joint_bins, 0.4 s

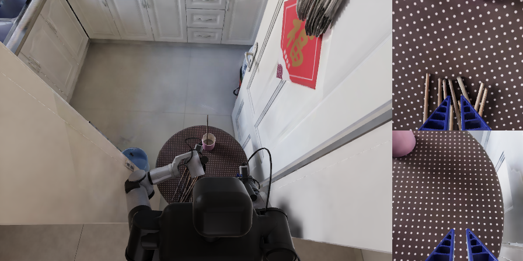R joints 25 -23 20 -144 3 66 -69, 276 -205 110, 67 5 -74, 7 -100 0, 16. L joints -49 28 -57 -103 34 91 35, 347 47 68, 27 -3 -96, -30 -95 -5, 14. Camera 37 37 1314, 39 0 -92, -2 -100 -1

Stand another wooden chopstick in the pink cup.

128 128 128 128 128 128 128 35 125 134 122 132 160 134 134 33
